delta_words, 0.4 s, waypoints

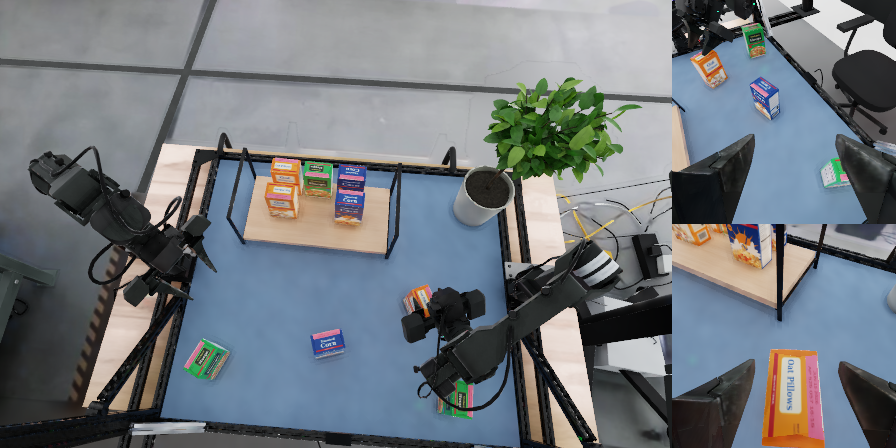R 228 872 191, -26 63 73, 94 -1 34, 61. L -243 695 180, 65 61 -45, -57 1 -82, 60. Camera 1016, 1 92 39, 100 -2 0

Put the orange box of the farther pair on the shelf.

R left 1 down 40 cw 1 open 1 L tipaway 0 open 1
